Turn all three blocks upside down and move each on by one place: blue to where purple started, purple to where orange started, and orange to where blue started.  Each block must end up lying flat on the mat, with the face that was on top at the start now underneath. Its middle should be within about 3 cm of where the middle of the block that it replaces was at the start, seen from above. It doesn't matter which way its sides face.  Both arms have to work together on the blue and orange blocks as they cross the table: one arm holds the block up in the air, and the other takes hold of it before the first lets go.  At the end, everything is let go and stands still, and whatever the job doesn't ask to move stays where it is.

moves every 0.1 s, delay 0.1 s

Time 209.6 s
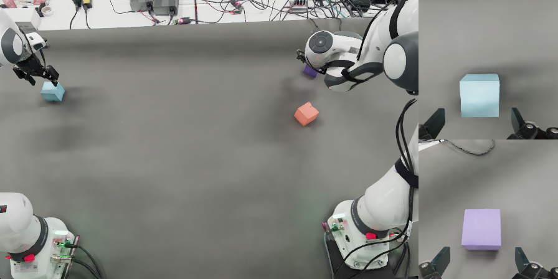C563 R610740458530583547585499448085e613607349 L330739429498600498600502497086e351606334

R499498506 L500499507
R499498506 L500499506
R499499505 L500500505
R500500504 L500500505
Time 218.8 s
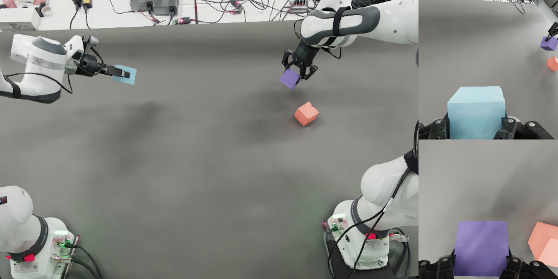C563 R579734434478596480574503433055e628608351 L421714424572565525566447447055e358596319

R476497485490501513490 L536489494504506490490
R475497485490501513490 L538490495504506489490
R473497483489501514490 L541489497504506488490
R470496481488501515490 L547488497505507486490
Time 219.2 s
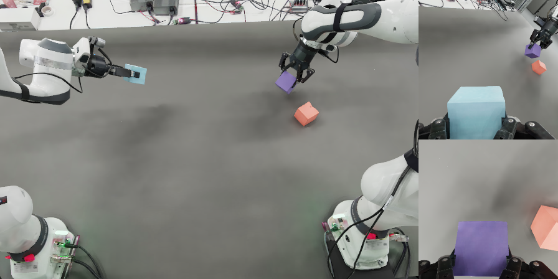C563 R574734429470591472572502431055e630610353 L432710421579557525558445440055e359596320

R474497485491501513490 L540490500504506488490
R474497485491501514490 L542489502505506488490
R473497483490501515490 L546488502505506487490
R471496481488501516490 L551486501506507485490
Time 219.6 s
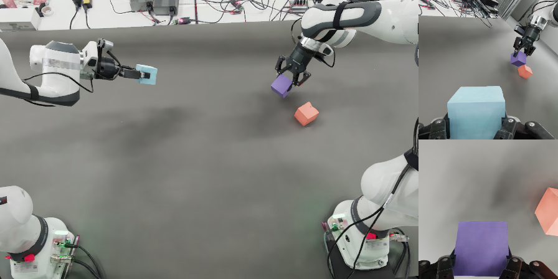C563 R569734425463586464571501429055e631612355 L443707419585547523550443434055e359598322

R475496485490501514490 L543489502504505488490
R474498486490501514490 L543489503504505487490
R472498485490502515490 L545487503505506487490
R470499482489502516490 L550485502506507485490
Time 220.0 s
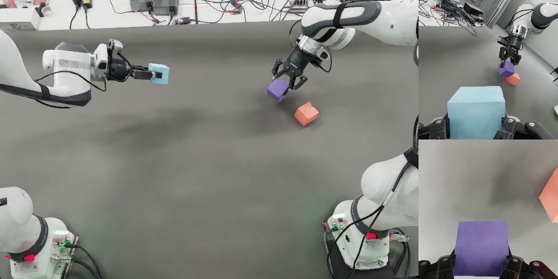C563 R565735421456579457569500428055e632615357 L455704418590537521540443428055e359600326

R474498485491502514490 L542488503504505487490
R474503486490502514490 L544488503504505487490
R473508485490502515490 L546488502504506486490
R471512484489502516490 L550485501505507485490
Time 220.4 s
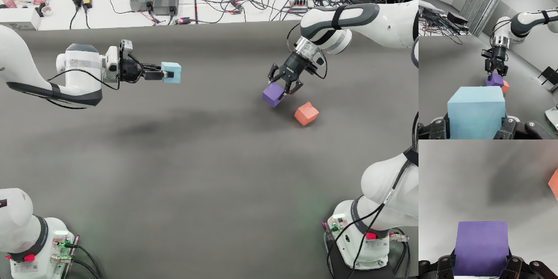C563 R560736416449571451568498427055e634619360 L466701417595527517530444423055e360604331

R474510487491502514490 L542488503504505487490
R479513491493502512490 L541489504504505488490
R484512495496502510490 L539489504504504488490
R486511497497502509490 L538488503504504488490
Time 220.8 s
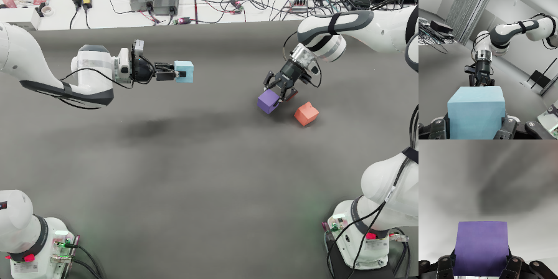C563 R556742413444563446568497426055e635625364 L478699416598517513520446418055e361609337

R488510498498502508490 L535489503503504489490
R489509499499502507490 L530491504503503490490
R490507500499502506490 L522492505502502492490
R491506501500502505490 L519493505501502492490
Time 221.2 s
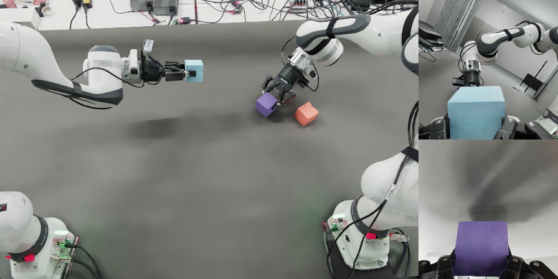C563 R555746412443561445568497426055e636628366 L487696415599510510514448415055e363613341

R492506501500502505490 L516493505501502493490
R492506500500501505490 L516493504501502493490
R492507500501501504490 L516494504501502494490
R492507500501501504490 L516494503501502494490
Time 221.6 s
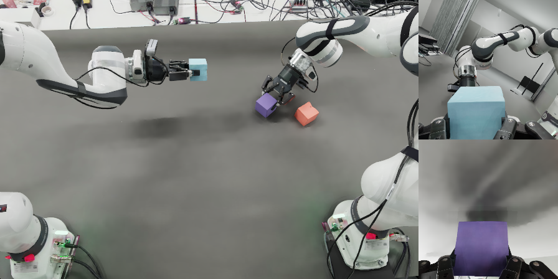C563 R555747412442560445567497426055e636630367 L490695415599506509511450414055e364615343

R492508500501501504490 L516494503501502494490
R492507500501501504490 L514495503500502494490
R492506500501501504490 L511496503500501495490
R492504500501501503490 L508497504499501496490
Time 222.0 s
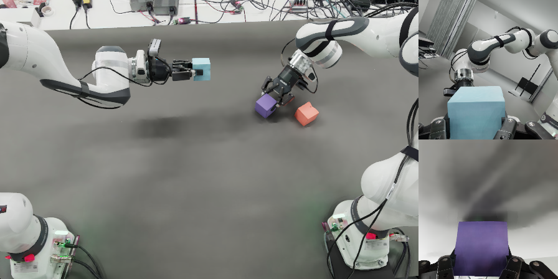C563 R555749412441559445567497426055e636631368 L493695415600504508508450414055e364616344

R492503500501501503490 L506497504499501496490
R492503499501501503490 L506496504499501496490
R492503499501501503490 L506496503499501496490
R492503499501501503490 L506496503499501497490
R492503499500501503490 L506497503499501497490
R492503499500501503490 L506497503499501497490
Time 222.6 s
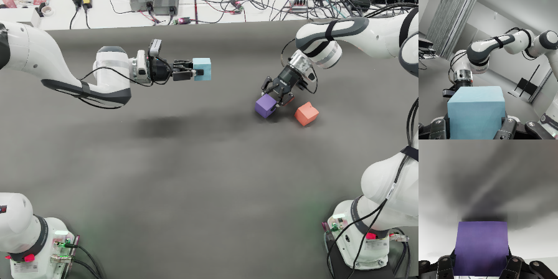C563 R555749412441559445567498426055e636631368 L493695415600503508508450414055e365617344

R492503499500501503490 L506497503499501497490
R492502500500501503490 L506497503499501497490
R493501500501501503490 L506497503499501497490
R493501500501501503490 L505497503499501497490
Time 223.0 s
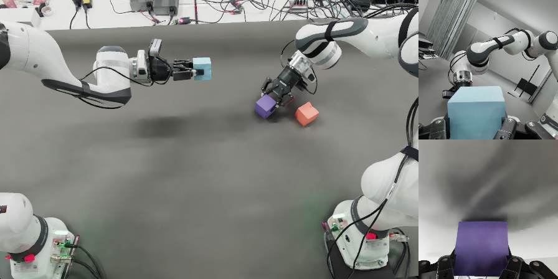C563 R554749412441559445567498426055e636632368 L493694415600503507508450413055e365617345

R493500500 L503499502
R493500500 L502500501
R493500500
R493500500
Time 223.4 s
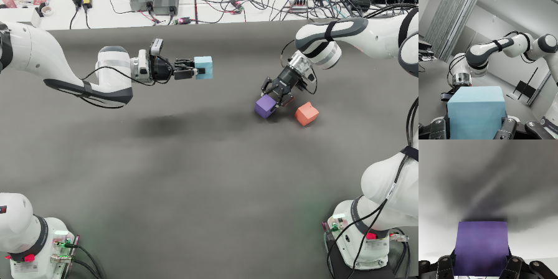C563 R554749412441559445568498426055e636632368 L494694416600500507507450414055e365619346

R493500500
R493500500
R495501500
R497501499
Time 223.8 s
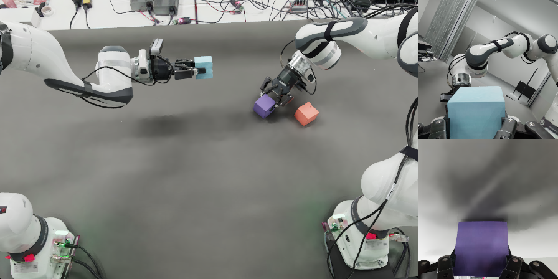C563 R553749412440558445567500426055e636632368 L494694416600500507506450414055e365619346

hold
hold
hold
hold
R500500499500501500531
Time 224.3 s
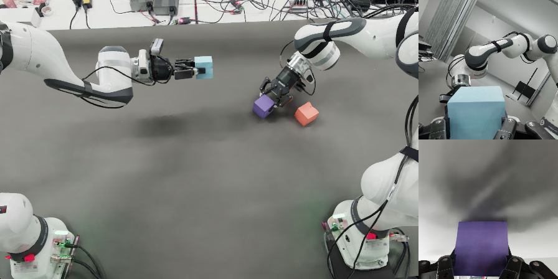C563 R553750412439558445567500426055e635632368 L494694416600500507506450414055e365619346

R500500499500500499531
R500500499500500499531
R500500498500500499524
R501489499500500499513
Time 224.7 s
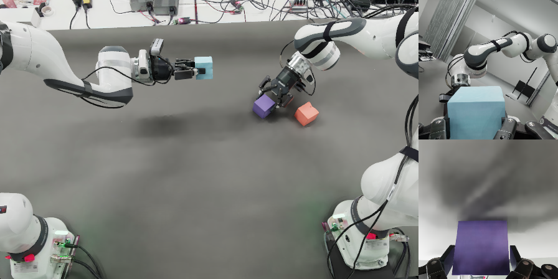C563 R552750412439558446567500425078e635632368 L494694416600500507506450414055e365619346

R501477499
R499456499501500501500
R497436498502500502500
R488427495507501508500
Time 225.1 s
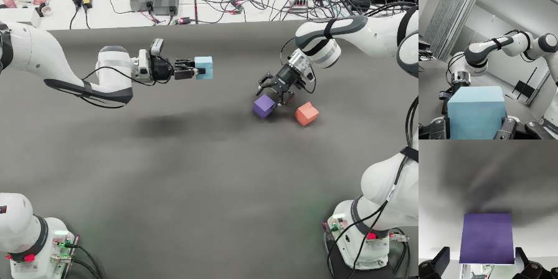C563 R551745414438557447566502424085e635629367 L494694416600500507506450414055e365619346

R483427493511503512500
R481440489513504515500
R481454489515505516500
R479466490516505517500
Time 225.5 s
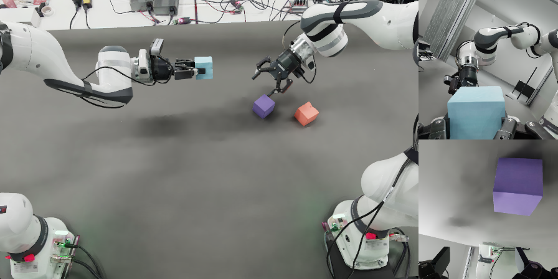C563 R543724416428553455561519423085e635619360 L494694416600500507506450414055e365619346

R477472492516506517500
R476473494516506518500
R475473495516506518500
R475472496517505517500
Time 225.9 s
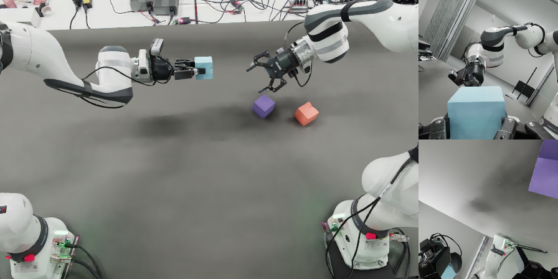C563 R534715416415542469549544425085e638614355 L494694416600500507506450414055e365619346

R475471497517505517500
R473470498517505518500
R472470499516506519500
R470470500516506520500
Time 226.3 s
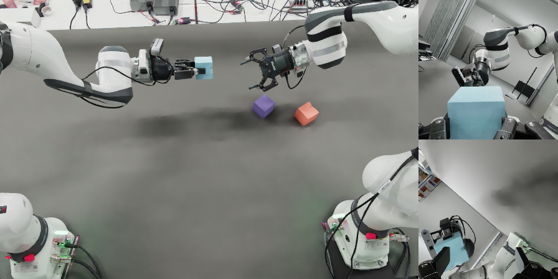C563 R526707416407530480535564432085e641614354 L494694416600500507506450414055e365619346

R468470501516506521500
R469472502514505519500
R472475502512504517500
R476478503509503514500
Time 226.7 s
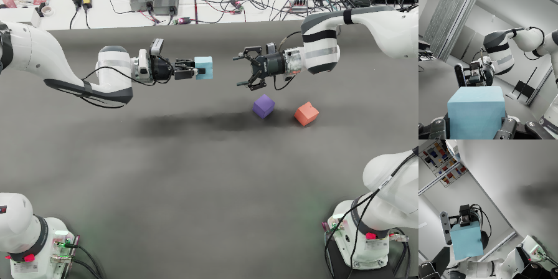C563 R516701416402515489518579442085e644617356 L494694416600500507506450414055e365619346

R481479505507503512500
R486481506505503509500
R488483507504502507500
R489485505503502505500
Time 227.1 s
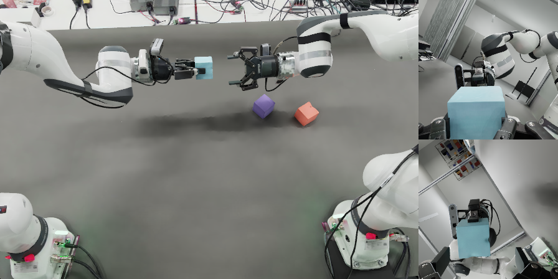C563 R511698416401506492509584447085e646622359 L494694416600500507506450414055e365619346

R488486505503501505500
R487486504502501504500
R486487504502501504500
R485488504502501504500
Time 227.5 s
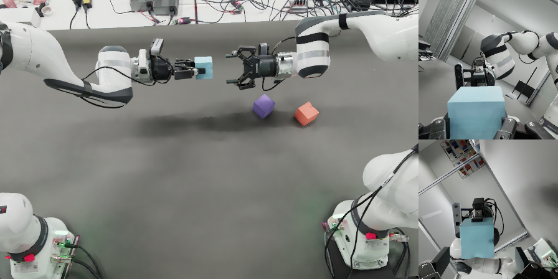C563 R509697416400503493507585448085e646623360 L494694416600500507506450414055e365619346

R488489504502501503500
R491490504501501503500
R494490504
R495490504
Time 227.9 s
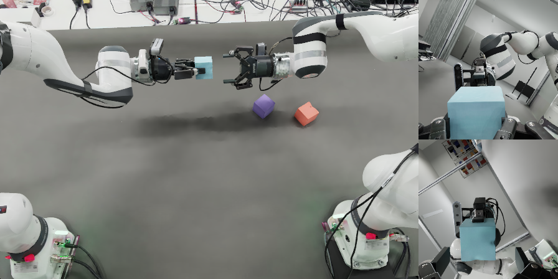C563 R506696416400502493506586449085e645624361 L494694416600500507506450414055e365619346

R496490504
R496490504
R496490504
R496490503
R496490503
R496491503
R497492503
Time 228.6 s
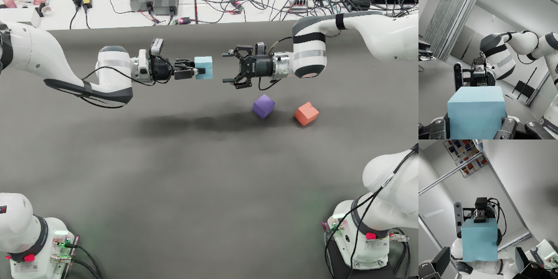C563 R506696416400502493505586449085e645625362 L494694416600500507506450414055e365619346

R498493502
R498493502
R498493502
R498493502
R498493502
R499494502
R500496501
R502498501
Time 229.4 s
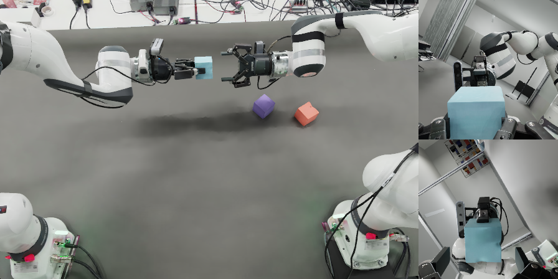C563 R505694417400501493504586450085e645625362 L494694416600500507506450414055e365619346

R503499500
R502500500
hold
hold
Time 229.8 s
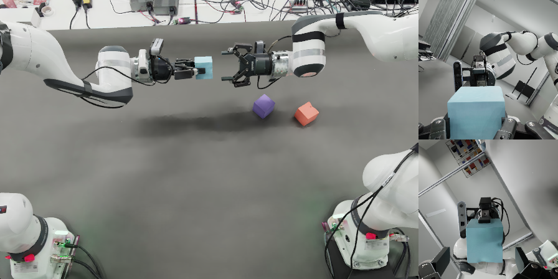C563 R505694417400500494503586450085e646626362 L494694416600500507506450414055e365619346

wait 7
R501500498
R493501498
R485502499
R477503499
R471504500
R470503501
R473503503
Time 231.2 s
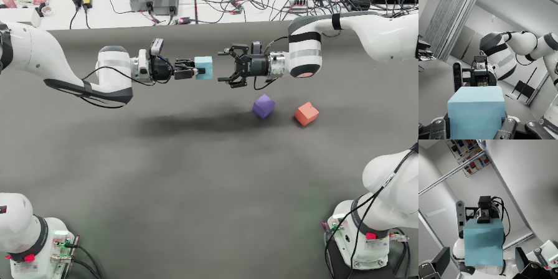C563 R501694416400500494503586449085e644627363 L494694416600500507506450414055e365619346

R478502504
R485502505
R488502505
R488502505
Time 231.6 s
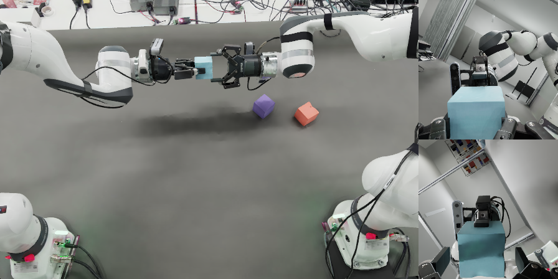C563 R495694415400500493503586449085e641628365 L494694416600500507506450414055e365619346

R487503504
R485503503
R485503503
R488503503501500499460
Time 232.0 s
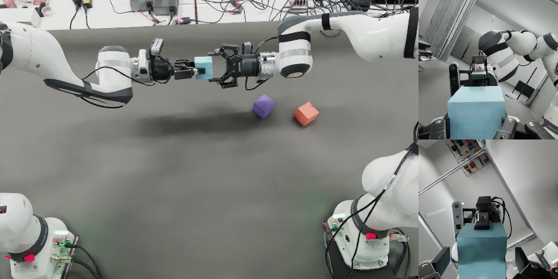C563 R493694415400500493503586449085e640629366 L494694416600500507506450414055e365619346

R491503503501500499460
R494503504500500499460
R495503504500500499460
R495503503500500499460
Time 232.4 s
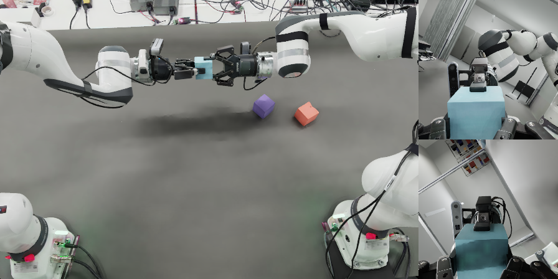C563 R492694415400500493503586450055e639629366 L494694416600500507506450414055e365619346

R495503503500500499460
R495503503500500499460
R495503503500500499460
R495503503
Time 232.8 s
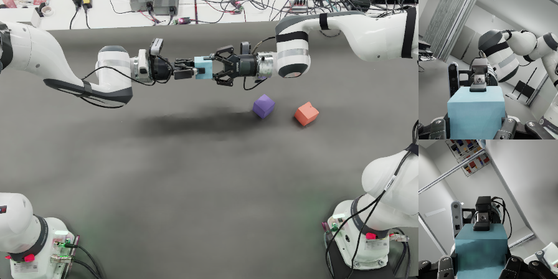C563 R492694416400500493503586450054e639629366 L494694416600500507506450414055e365619346

R495503503
R495503502
R496503502 L501500498
R497503501 L503499497
R498502500 L504499497
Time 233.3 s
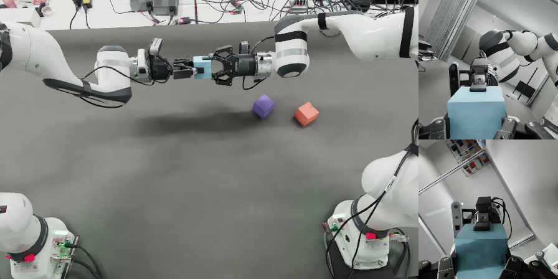C563 R491694416400500494503586450054e638630367 L493694417600500507506450414055e364619346

R499502500 L504499497
L504498496
L504498496
L504498496
L504498496
L504498497
L505498497
L505497497
L505497497
L505497497
L505497497
L504497496501501500531
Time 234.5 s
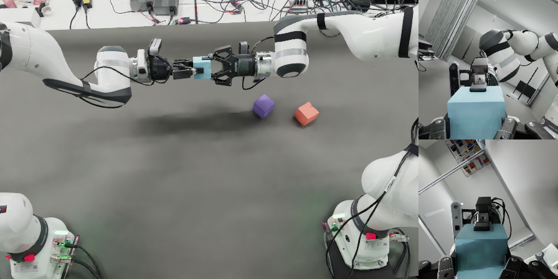C563 R491694416400500493503586450053e637630367 L493695417600501507507449414055e364619346

L504497496501501500531
L504497496501501500531
L503498498501500500524
R513499500 L487502502501499501512
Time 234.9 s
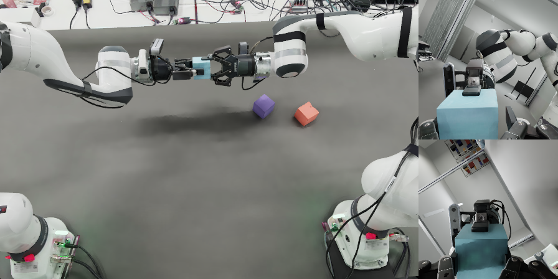C563 R490695416400501493504587450053e637630367 L495693415600500506505450414078e364619346

R525498501 L472503506
R539500504499501497490 L461504506498498501500
R552502505499501494490 L454503504495499501500
R561504504499500492490 L451502501493499501500
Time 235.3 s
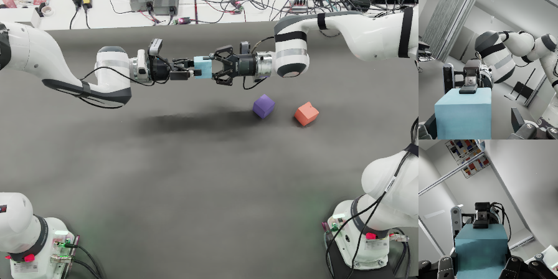C563 R492696418400501495503586450053e638629366 L492694416600499506505449414085e363618346

R566508505499500488490 L460501498489500501500
R564509501499498485490 L470501498486500502500
R559509496498497483490 L478501499484499503500
R541507488498496486490 L484501500488499503500
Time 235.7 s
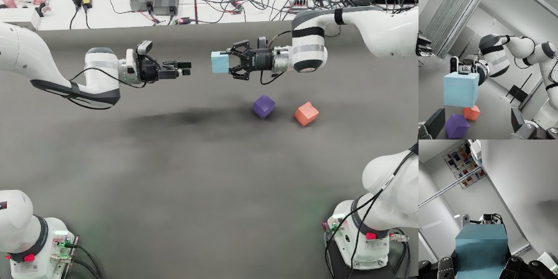C563 R508698426400510500508585448053e642623361 L484694415600498506503440420085e359617344

R539508488498496485490 L485501502487499503500
R541512489498495484490 L485501503486499502500
R549516493497496482490 L485502504484499502500
R541512492497497486490 L485502504488499502500
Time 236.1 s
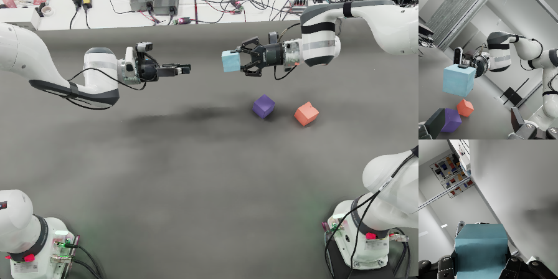C563 R518701430403523501519583448053e642616356 L484693414600498505503429429085e359616344

R542512493497497485490 L484502504487499502500
R544514493497497484490 L484502504485498502500
R548517495496497482490 L484502504484498502500
R551518497496498480490 L484502504483498502500
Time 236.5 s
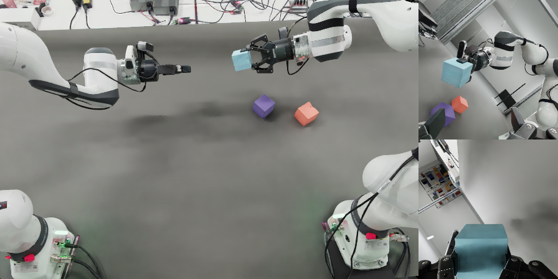C563 R529704434407535502529579447053e640611352 L484694414600499505502420440085e359616344

R551519499496498479490 L485501505482498501500
R549518499496498479490 L485500505482498501500
R548517501495499479490 L485500505482498501500
R548517503495499479490 L485501505482498501500
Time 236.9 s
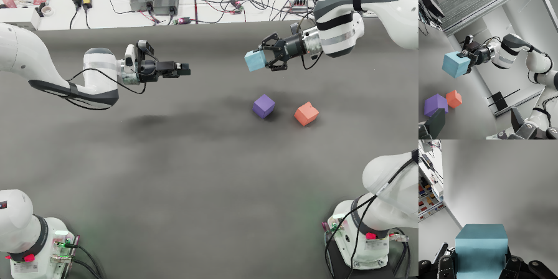C563 R542709438414552503542572445053e638607348 L484694414600499505501411455085e359616344

R548518504495499480490 L485501505482498501500
R549518504495500480490 L485500505482498501500
R550520505495500480490 L486500505481498501500
R550520504495500480490 L486500505482498501500
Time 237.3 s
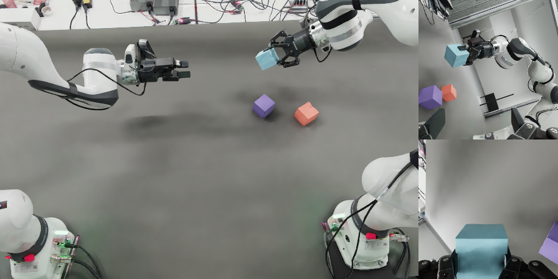C563 R554713443425566503553563443053e635606347 L483694414600499505500404472085e359616344

R550520505495500480490 L486500505483498501500
R551520505495501480490 L486500505484498501500
R550519505495501480490 L486500505485498501500
R551520505495501480490 L486500505488498501500
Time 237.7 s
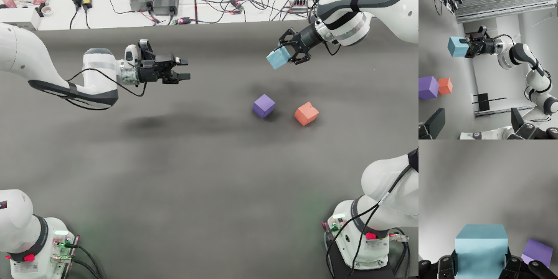C563 R567717449438579504562552441053e632606347 L483694414600499505499401489085e359616344

R552520505494501479490 L486500505490498501500
R552521504494501480490 L486500505492498501500
R552522504494501480490 L486501505495498501500
R553524505493501480490 L486501504497498502500
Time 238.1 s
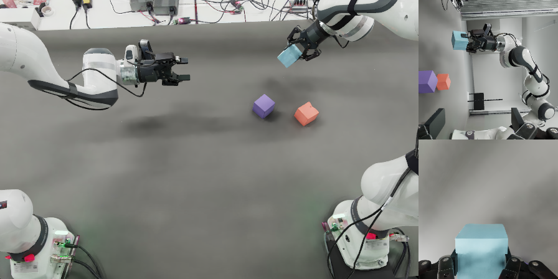C563 R579721455454589505569539439053e630606349 L483694414600499505499400498085e358616344

R552526505493501481490 L486501504498498502500
R552529507493501481490 L487500505
R553533508493502481490 L487500505
R554535508492502480490 L487500505
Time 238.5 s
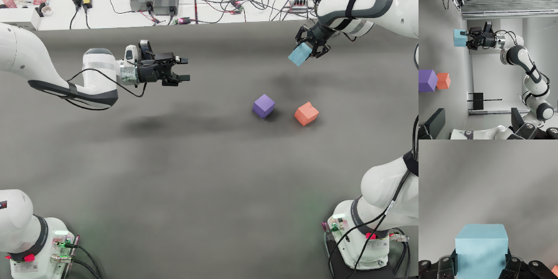C563 R592724459470595505574526438053e628608351 L483694414600499505499400499085e358616344

R541529503493501485490 L487500505
R540532503493501486490 L487500505
R542536503493502485490 L488500504
R547539503493502483490 L491501502
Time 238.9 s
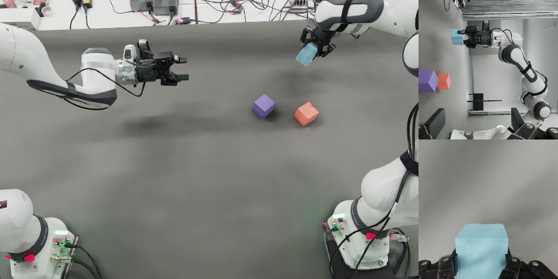C563 R601730464483598504575516436053e626612355 L481694415600499506499400500085e358615343

R540535501493502486490 L495501500
R532536498494501489490
R526535495494501492490
R523535493495501493490 L501501501
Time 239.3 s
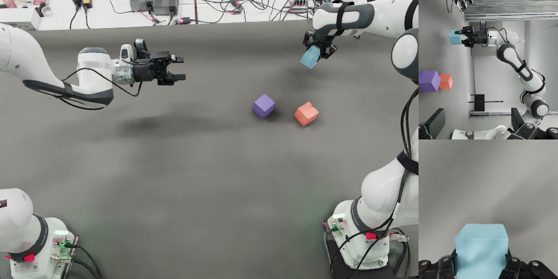C563 R607738467493600503575508435053e625617359 L479694415600501506501400500085e357614342

R522533493495501493490 L501501502
R521530494496501493490 L501501502
R520526495497500494490 L502501502
R519523495497500494490 L502501502
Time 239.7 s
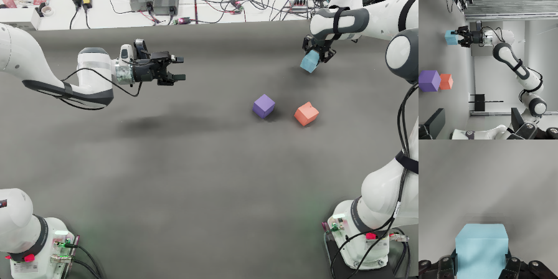C563 R609744467495600501575505434053e624620362 L479694415600501506501400500085e357614342

R519522494497500495490 L502500501
R519522493497501495490 L502500501
R519523493497501495490 L502500501
R518523493497500495490 L502500501
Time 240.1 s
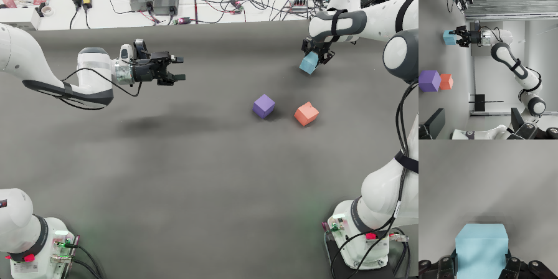C563 R609746467495600501575505434053e624622363 L479694415600501506501400500085e357614342

R518520493497500495490 L502500501
R518517493497500495490 L502500501
R518515493497500495490 L502500501
R518513493497500495490 L502500501
